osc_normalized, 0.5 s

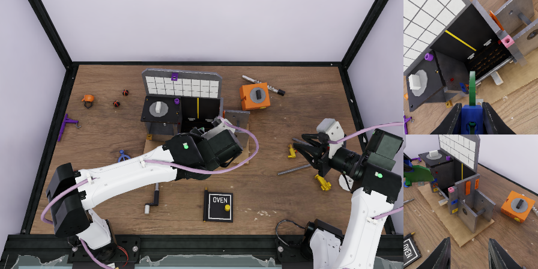R 216 -241 282, 67 65 -36, 71 -70 7, 30. L 257 23 236, 77 -1 -63, -44 -72 -54, 17. Camera -178 25 979, 51 -1 -86, 0 -100 1

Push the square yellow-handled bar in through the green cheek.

[0.000, 0.000, -0.003, -0.002, -0.003, 0.002, 0.36, 0.303, 0.018, 0.072, -0.560, 0.192, 0.526, 1.00]
